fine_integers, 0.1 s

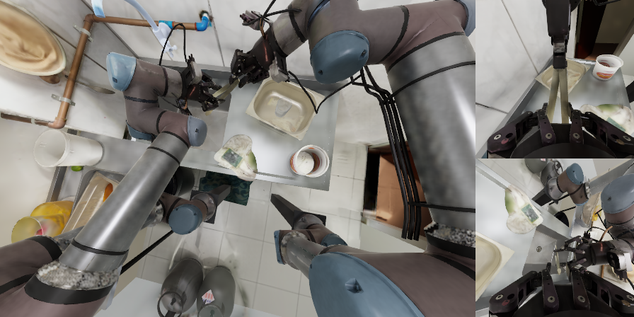R 528 159 355, -17 67 -72, -24 68 69, 36. L 513 229 283, 36 -55 -75, -91 -39 -15, 48. Camera 229 70 773, 9 9 -99, 17 -98 -7
52782,15923,35485,4417,-28175,-11366,3642,51343,22935,28277,22285,-15655,9464,4840

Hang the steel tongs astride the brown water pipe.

52742,16202,35056,4411,-28166,-11370,3622,51336,22931,28274,22288,-15651,9469,785
